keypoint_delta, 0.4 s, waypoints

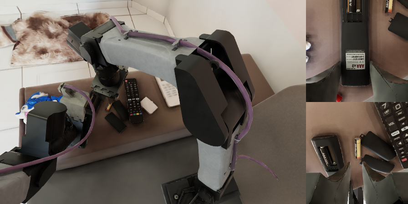R -60 532 269, 6 98 17, 94 1 -34, 19. L -137 567 179, 18 69 70, 97 0 -25, 45. Camera 586, 14 89 44, 99 -16 0

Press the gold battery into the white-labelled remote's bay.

R501524496495501499504500496 L499501499458502509546502487
